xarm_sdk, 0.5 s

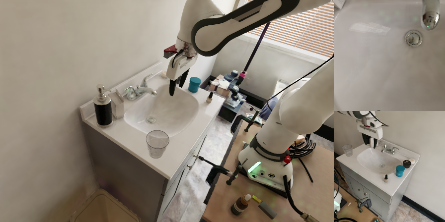R 420 25 214, 3 3 -100, 2 -100 -3, 80. Camera 177 622 642, 31 -68 -66, -85 -51 13
arm.set_servo_cartesian([420.3, 24.9, 214.5, -178.4, -1.7, 0.8])
arm.set_gripper_position(850)

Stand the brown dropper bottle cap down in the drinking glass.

arm.set_servo_cartesian([379.0, 68.4, 219.0, -186.6, 0.4, 29.8])
